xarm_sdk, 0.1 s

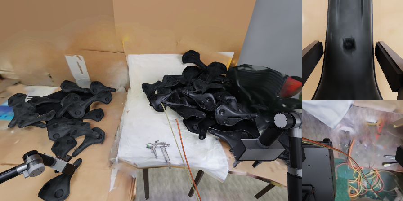R 462 -416 233, 1 1 -100, 0 -100 -1, 82. L 536 460 42, 29 -11 -95, -34 -94 0, 48. Base. Camera 141 1 864, 78 0 -63, 1 -100 0
right.set_servo_cartesian([461.6, -416.1, 232.7, -179.7, -0.4, 0.1])
right.set_gripper_position(850)
left.set_servo_cartesian([535.7, 460.2, 41.5, 179.9, -18.2, -19.6])
left.set_gripper_position(502)
base.move(0.0, 0.0, 0.0)

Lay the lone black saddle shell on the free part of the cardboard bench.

right.set_servo_cartesian([461.4, -416.0, 232.4, -179.7, -0.4, 0.1])
left.set_servo_cartesian([538.8, 464.3, 33.4, 180.2, -18.4, -19.4])
left.set_gripper_position(43)
